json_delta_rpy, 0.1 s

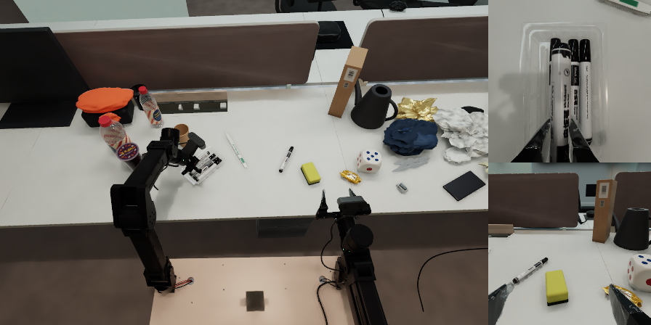R 245 -285 161, 100 6 0, 6 -100 0, 88. L 435 222 79, 36 -35 -86, -70 -71 0, 16. Camera -145 14 969, 54 1 -84, -1 -100 -2

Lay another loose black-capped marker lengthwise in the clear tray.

{"left": {"position": {"x": 7.1, "y": -6.8, "z": -6.7}, "grip": 0.00}}
